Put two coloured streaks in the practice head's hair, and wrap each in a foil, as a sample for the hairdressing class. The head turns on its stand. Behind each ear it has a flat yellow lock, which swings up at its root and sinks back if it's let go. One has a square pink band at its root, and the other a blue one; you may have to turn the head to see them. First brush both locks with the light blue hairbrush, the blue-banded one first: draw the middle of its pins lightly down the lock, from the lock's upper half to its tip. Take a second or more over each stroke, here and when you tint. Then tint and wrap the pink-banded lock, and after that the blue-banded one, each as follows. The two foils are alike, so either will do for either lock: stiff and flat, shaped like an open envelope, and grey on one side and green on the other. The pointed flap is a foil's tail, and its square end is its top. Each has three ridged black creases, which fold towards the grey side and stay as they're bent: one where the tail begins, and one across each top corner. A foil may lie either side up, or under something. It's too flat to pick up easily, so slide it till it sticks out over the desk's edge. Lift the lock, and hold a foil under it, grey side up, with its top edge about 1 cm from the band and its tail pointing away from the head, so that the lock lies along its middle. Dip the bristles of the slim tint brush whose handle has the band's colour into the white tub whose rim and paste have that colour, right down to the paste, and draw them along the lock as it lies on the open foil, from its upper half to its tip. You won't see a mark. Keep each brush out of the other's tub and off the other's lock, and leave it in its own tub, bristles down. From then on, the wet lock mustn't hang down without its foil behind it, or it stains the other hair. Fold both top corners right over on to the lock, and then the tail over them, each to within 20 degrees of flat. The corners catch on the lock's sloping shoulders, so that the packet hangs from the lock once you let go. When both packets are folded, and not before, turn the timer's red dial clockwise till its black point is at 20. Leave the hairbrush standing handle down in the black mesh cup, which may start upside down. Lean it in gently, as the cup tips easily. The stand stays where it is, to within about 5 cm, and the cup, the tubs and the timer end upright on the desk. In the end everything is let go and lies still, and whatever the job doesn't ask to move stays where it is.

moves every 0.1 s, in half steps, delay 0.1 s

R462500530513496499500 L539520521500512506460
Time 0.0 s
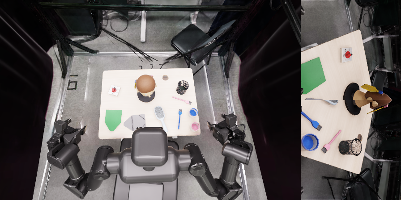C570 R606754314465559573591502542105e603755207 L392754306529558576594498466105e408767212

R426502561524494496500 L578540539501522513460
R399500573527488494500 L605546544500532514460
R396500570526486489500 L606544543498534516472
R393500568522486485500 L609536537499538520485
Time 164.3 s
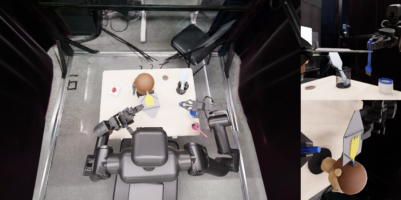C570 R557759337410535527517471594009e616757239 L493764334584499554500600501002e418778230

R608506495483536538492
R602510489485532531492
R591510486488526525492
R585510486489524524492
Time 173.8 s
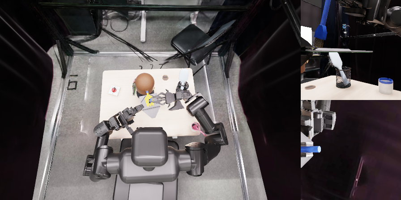C570 R504729331401506490489473596009e607759274 L493764334584500554500600501002e418778230

R505506476
R506506478
R505506476
R505506476
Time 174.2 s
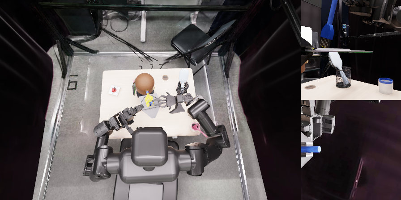C570 R505729327401506490489473596009e609758271 L493764334584500554500600501002e418778230

R505506476
R503504486
R505502487
R503502483
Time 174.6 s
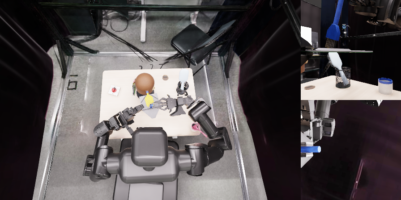C570 R506729324401506490489473596009e611758268 L493764334584499554500600501002e418778230

R503504483
R502488487
R499474493
R499464496
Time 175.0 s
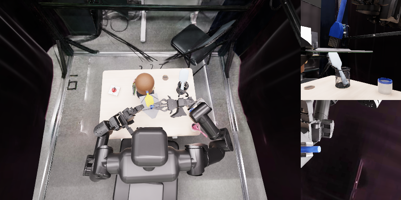C570 R507727321401506489488475596009e613757267 L492764334584499554501600501002e418778230

R500462500
R501476501
R501490501
R500500500
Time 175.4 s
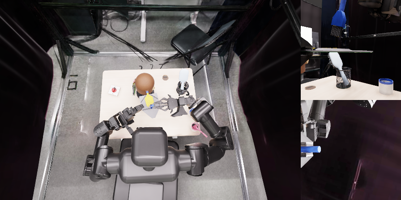C570 R507723321401506489488474596009e613756269 L492764334584499554500600501002e418778230

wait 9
R532496502501500510492
R568492505504502519492
R597504516499506523492
R614514516498508527492
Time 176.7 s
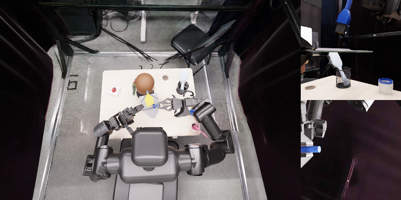C570 R515721321401497489490470595009e614757262 L493764334584499554500600501002e418778230

R620522519495512527492
R620526519492512524492
R617530519491514520492
R615536520490516518492
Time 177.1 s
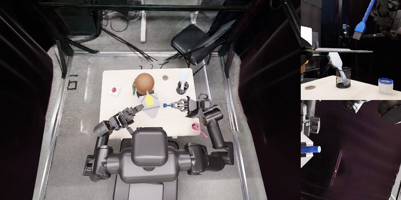C570 R541725323403478495502471596009e613761247 L493764334584499554500600501002e418778230

R614544519485520514492
R611550519481522509492
R607556517480524505492
R604562517479526501492
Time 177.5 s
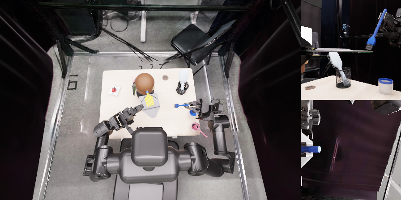C570 R561733326405471509514481597009e612762238 L493764334584499554500600501002e418778230

R600570516476530495492
R597576516473532492492
R593582514472536488492
R590584514472538485492
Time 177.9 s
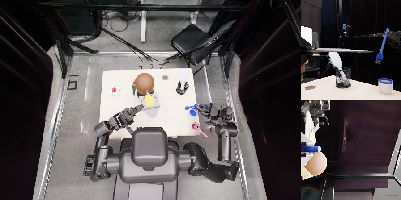C570 R580747330408479533534496594009e612759229 L493764334584499554500600501002e418778230

R578582509478532491492
R566580506480526497492
R550570500491516508492
R537558495501508518492
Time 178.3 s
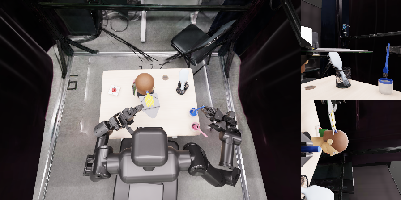C570 R594763332416490553552506585009e610759224 L493764334584499554500600501002e418778230

R527548499502504523492
R523538501502504520492
R516528502502504511492
R511522500503502509492
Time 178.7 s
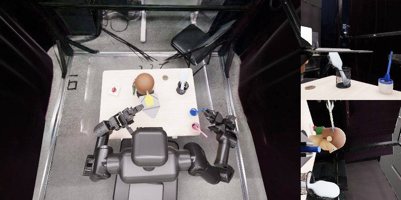C570 R599772330419478555554512584009e606764227 L493764334584499554500600501002e418778230

R510516502501500507492
R510514502500502508492
R507506502501502504534
R504504502501500501534
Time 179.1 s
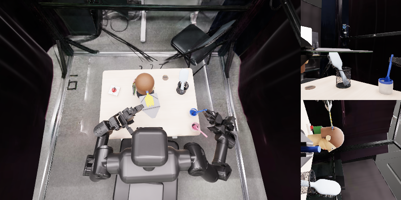C570 R601775330421474555553514583012e604766229 L493764334584499554500600501002e418778230

R501500501500500500527
R501500501499500501509
hold
hold
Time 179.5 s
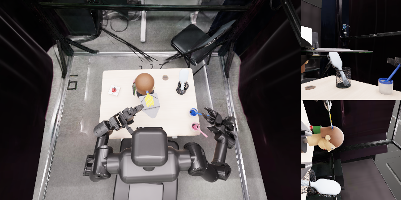C570 R601775330421474555553514583041e604766230 L493764334584499554500600501002e418778230

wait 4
R510482493
R522462485
R526452481
R526452481
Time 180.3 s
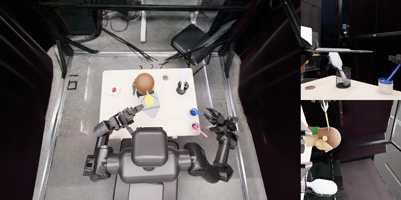C570 R604770329421473555553514584041e606765228 L493764334584499554500600501002e418778230

R514472489
R504492496
hold
hold
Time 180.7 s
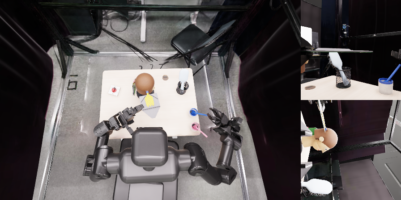C570 R606766327421474555553514584041e607762224 L493764334584499554500600501002e418778230

hold
R491502503501516480500
R484502507501530460500
R479498498501532452500
R479500498501530452500
R475500499500528450500
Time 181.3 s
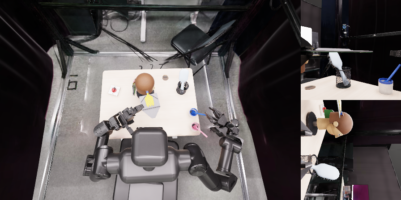C570 R604767329430495571571496570041e605759215 L493764334584499554500600501002e418778230

R470502501500526450500
R462502503499522449500
R457504504497520448500
R450500506496516446500
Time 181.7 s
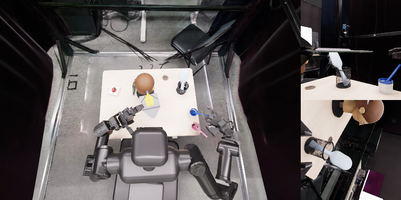C570 R598768331448519583577468555041e602754205 L493764334584499554500600501002e418778230

R447502508496514446500
R435502512495506445500
R422506516495500445500
R403504523497488448460
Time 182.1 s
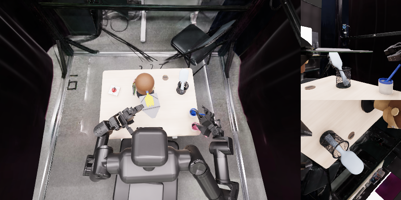C570 R589770334470540586563440550041e604749201 L493764334584499554500600501002e418778230

R386508525497480450460
R377506530504468455471
R369506530508458462491
R382508529514454471500
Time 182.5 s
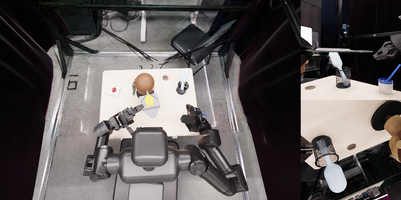C570 R569772340474549583530422556000e618743216 L493764334584499554500600501002e418778230

R386504528518450478500
R401506530523450484500
R407502530527450488500
R421502527526454492500e503504574
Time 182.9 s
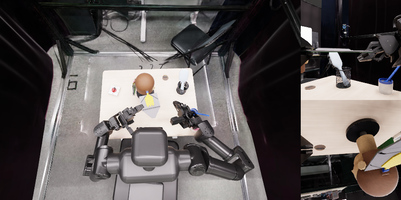C570 R546772345452542577499412548000e627739237 L493764334584499554500600501002e418778230

R427498528527456497500e491522563
R437496526528460501500
R441494525530462502500
R446494524530462505500
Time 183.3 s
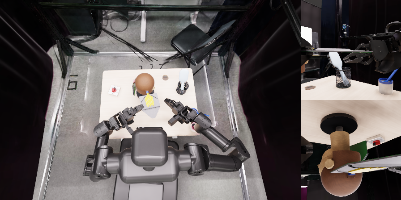C570 R529772349427527562484404523000e625743251 L493764334584499554500600501002e418778230

R446492524528464507500
R470496520517480503500
R493496513506496500500
R501498504
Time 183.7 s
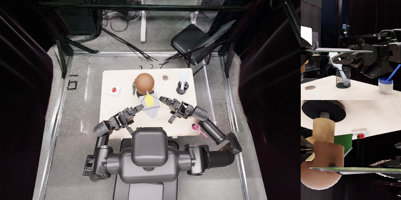C570 R522771352417518553485402508000e621749259 L493764334584499554500600501002e418778230

hold
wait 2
R481490509
R461480517500498503500
R456468517500498503500
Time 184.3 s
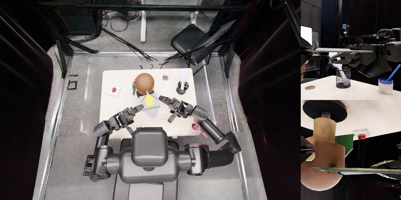C570 R520771353417518553484402509000e620750260 L493764334584499554500600501002e418778230

R466468516497498497500
R477458511496498493500
R481448504496498493500 L503502497
R485442495496498493500 L503506497
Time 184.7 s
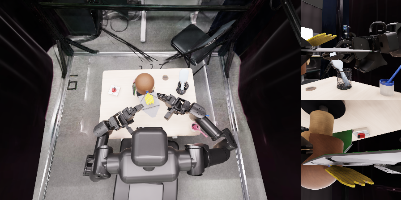C570 R515765357419526552478403514000e617752266 L492763335584498554501600501002e418778230

R483442491495496489500 L503506497
R488452490493498484500 L501504499
R488456490493500484500
R481472477492498486500
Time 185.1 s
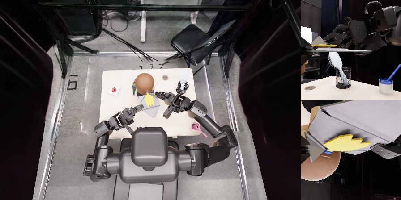C570 R513757355422539550467408520000e617751270 L493764334584499554500600501002e418778230

R475484468493498487500
R471500464492496488500
R474510467492496488500
R482512478495498491500
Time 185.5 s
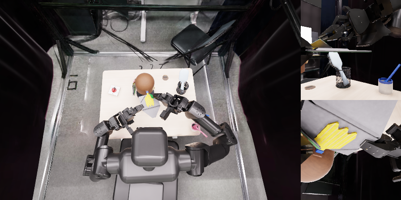C570 R510756350426548547459412525000e616750272 L493764334584500554500600501002e418778230

R489510488
R495512494497500497500
R495514494496500496500
R496508496
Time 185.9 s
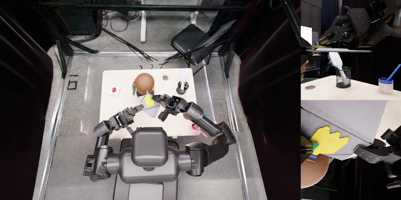C570 R508759348428552546456415527000e615751273 L492764334584500554500600501002e418778230

R497504497
R497496497
R497488497
R497490500
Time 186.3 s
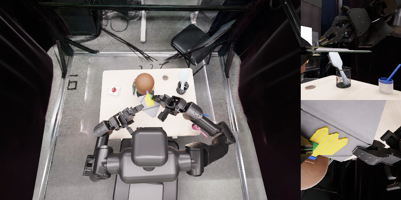C570 R508759348428553545455415527000e615751274 L492764334584499554500600501002e418778230

R499494501
hold
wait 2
R514486492500498503500
R529472484501496504500
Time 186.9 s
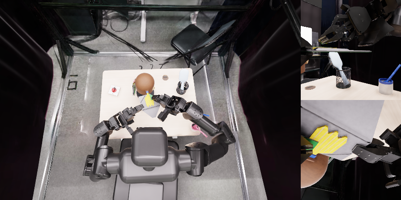C570 R508757348428553545455415527000e615750273 L492764334584499554500600501002e418778230

R539484486507484516500
R541504489510472529500
R555530500509470533524
R555534503507466537524
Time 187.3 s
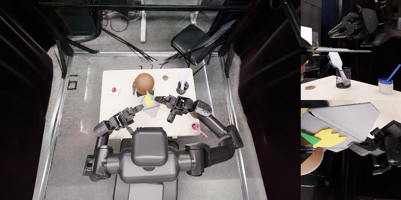C570 R514753343413536535467407514002e621745269 L492764334584499554500600501002e418778230

R554536504507466537519
R549532509509466538506
R529530511508472531500
R510528513506480524500
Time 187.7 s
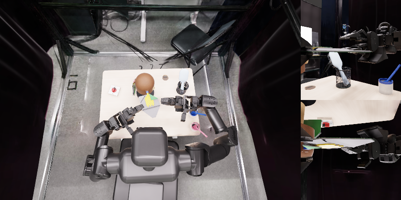C570 R524760342401509511491400501024e616750273 L492764334584499554500600501002e418778230

R481518509502490514500
R463512510
R457506504
R459502500
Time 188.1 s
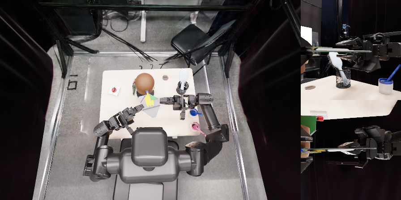C570 R519764344400500505500400500024e607756279 L493764334584499554500600501002e418778230

R475498499501500501476
R490498498501500501476
R499500499500500500487e506492503
Re506492503
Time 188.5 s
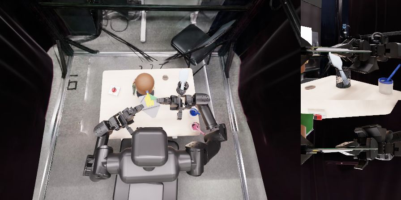C570 R516764344400500505500400499002e606757279 L493764334584500554500600501002e418778230

hold
hold
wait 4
L500500500500500500521
L500500500500500500521
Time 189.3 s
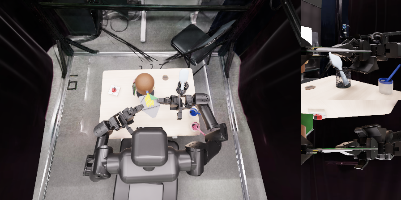C570 R516764343400500504500400499002e606757279 L493764334584499554500600501004e418778230

L500502500500500500516
L500502500500500500505
hold
hold
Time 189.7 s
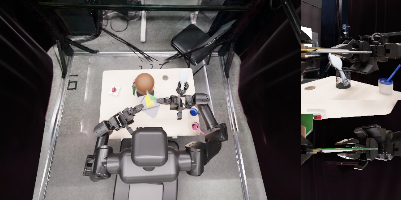C570 R516764343400500504500400499002e606757279 L493764334584499554500600501022e418778229

hold
L476502487
L456502473
L452520482507490496478
L462538492516480491478
L471544516503464497488
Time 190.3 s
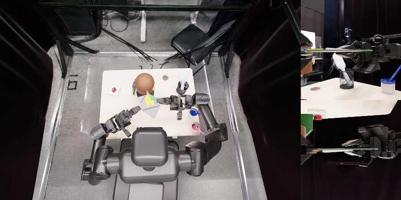C570 R516764343400500504500400499002e606757279 L485766331582494557503600507006e417776223

L478538538487452504500
L489510538481458509500e539496460
L498496530478468512500e510496482
L504486524480474514500
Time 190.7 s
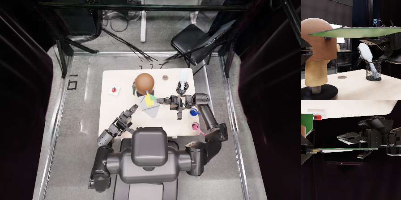C570 R516764343400500504500400499002e606757279 L480773339560504580497600497000e429777213

L505488526478476512500
L504486516490488507500e505506511
L506486503e479498506
hold
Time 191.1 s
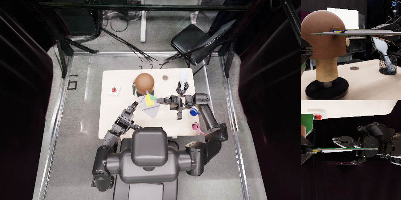C570 R516764343400500504500400499002e606757279 L480771343549518586490598485000e433778214

L503498497
hold
hold
L512488516
L524480535500498497500
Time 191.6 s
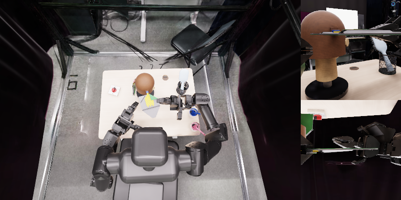C570 R516764343400500504500400499002e606757279 L481771343549518585490598485000e432778215

L527470538499498499500e487516556
L525472529e469510557
L521460516496502504500
L520454506491504505500
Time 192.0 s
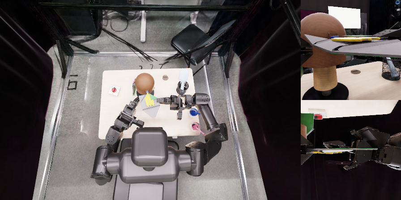C570 R516763344400500505500400499002e606756279 L485766350547522585489597481000e430781226

L513450502489502505500e480504555
L508450500487500507500e474502563
L516454496487502510500
L521458494486502508500
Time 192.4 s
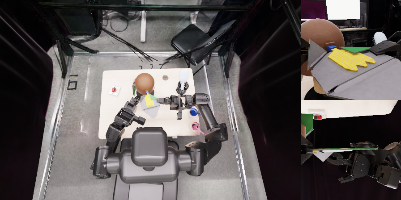C570 R516763343400500504500400499002e606756279 L486759350546533583484594471000e428782236

L527472488487502507500
L534484484487502507500e497498552
L536502483486502508500e487494548
L537508481488504508500
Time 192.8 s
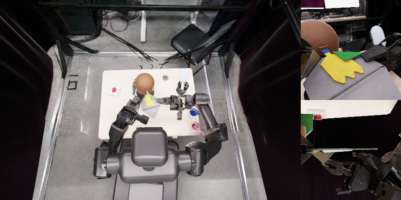C570 R516764343400500504500400499002e606756279 L491755348543545578479589460000e431783246

L524514488491502505500
L511514495494500503500
L506514497494500503500e475492518
L506516497494500503500e468490522
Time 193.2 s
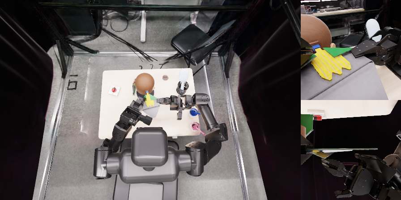C570 R516764343400500504500400499002e606756279 L494757346542550575475586456000e432783250

L506510497
L504506499
L500496500
L500490500
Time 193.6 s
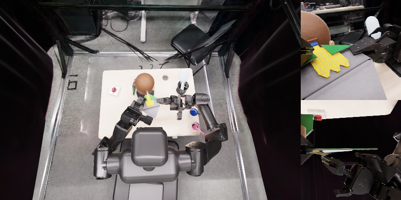C570 R516764343400500504500400499002e606757279 L495758346541552575474585455000e428782253

L500492500
L500496500e491496508
Le491496505
hold
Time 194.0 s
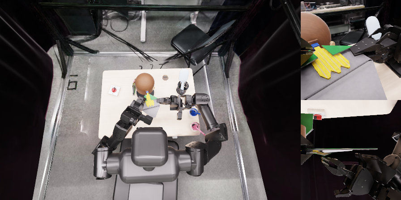C570 R516763343400500504500400499002e606757279 L495757346541553574474585454000e427781254

hold
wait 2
L498496480506526500500
L493494460511550500500
L474492458516550502500
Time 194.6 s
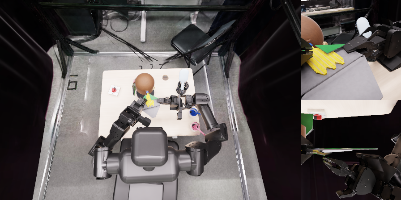C570 R516763343400500504500400499002e606757279 L496757341556549566467587464000e416777253

L476494460516550502500
L474502458513550499500
L469510458511546495500
L466524452505540485500
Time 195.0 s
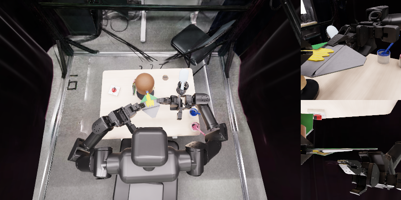C570 R516764343400500504500400499002e606757279 L494755331578542547460591485000e396765249

L465536445496536476500
L483548453496524476500
L504554463498514477500
L533554468498508480500
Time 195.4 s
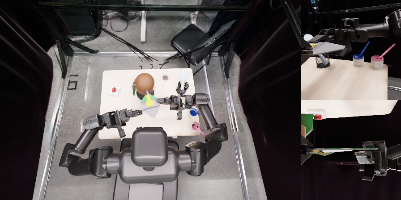C570 R516764343400500504500400499002e606757279 L491762319593524527476597496000e391761241

L552556476499502484500
L534532484500500492500
L510512493
hold
